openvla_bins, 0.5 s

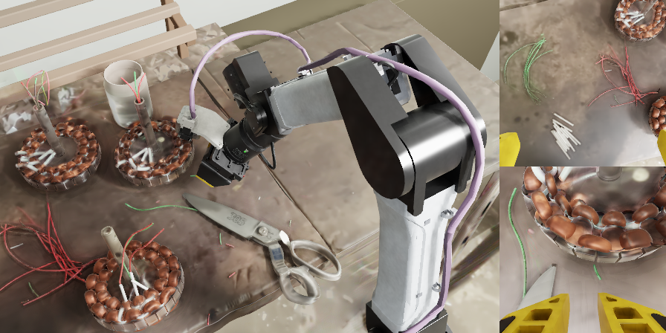R -74 3 842, -61 39 69, 24 -73 63, 19. L -407 20 485, -15 19 97, 95 -25 19, 94. Camera 702, 1 -62 -78

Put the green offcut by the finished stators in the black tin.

128 129 129 129 128 127 54 128 128 128 128 128 128 255
